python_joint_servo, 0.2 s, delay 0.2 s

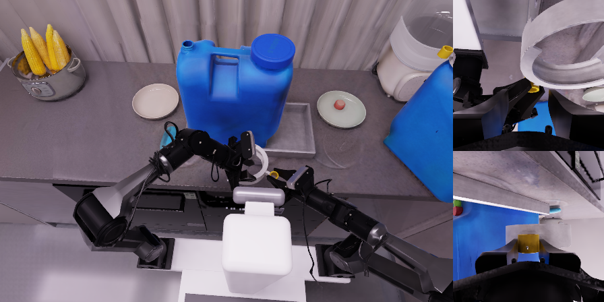R joints 40 52 -17 -42 -16 39, 202 -83 135, 62 72 -31, -75 66 1, 28. L joints -41 81 -70 -34 58 56, 191 -6 182, 5 -67 -74, 100 8 0, 45. Camera -155 43 857, 52 3 -85, 4 -100 -1
right.servo_j([0.689, 0.906, -0.298, -0.727, -0.284, 0.674])
right.gripper.move(0.028)
left.servo_j([-0.713, 1.412, -1.222, -0.599, 1.014, 0.970])
left.gripper.move(0.045)

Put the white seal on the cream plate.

right.gripper.move(0.000)
left.servo_j([-0.713, 1.408, -1.110, -0.646, 0.916, 1.051])
